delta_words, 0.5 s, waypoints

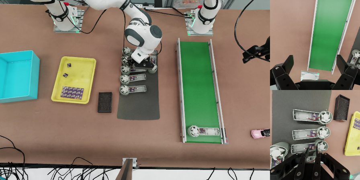R 2 959 491, -29 96 -5, -95 -29 -8, 31. L 491 574 326, 5 100 4, -99 6 -11, 88. Camera 1039, 1 95 32, 100 -1 0

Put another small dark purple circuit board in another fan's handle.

R left 154 up 27 away 19 tipaway 2 ccw 3 tipright 6 open 1 L right 0 open 1
